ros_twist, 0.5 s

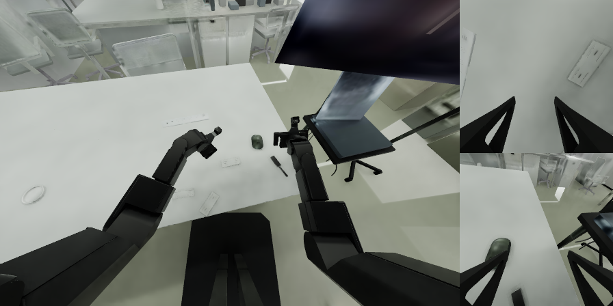R 613 -262 146, 85 -8 -51, 0 -99 15, 99. L 557 128 94, 36 -10 -93, -73 -65 -21, 67. Base. Camera 218 22 650, 49 -1 -87, 0 -100 1

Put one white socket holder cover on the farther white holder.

right_twist: {linear: {x: 0.000, y: 0.000, z: 0.000}, angular: {x: 0.00, y: 0.00, z: 0.00}}
right_gripper: {position: 0.099}
left_twist: {linear: {x: -0.027, y: -0.113, z: -0.020}, angular: {x: 0.20, y: 0.38, z: -0.50}}
left_gripper: {position: 0.068}
cmd_vel: {linear: {x: 0.000, y: 0.000}, angular: {z: 0.000}}
